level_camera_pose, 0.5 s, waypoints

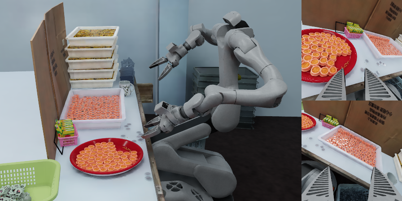R 27 588 2116, -77 63 -12, -42 -35 84, 119. L -24 716 1535, -70 57 42, 20 -41 89, 57. Camera 833, 0 34 94, 100 0 0
R507647779423563488458465584119 L494679634430557542520459589057

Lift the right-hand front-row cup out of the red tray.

L481688624448575540558496582033
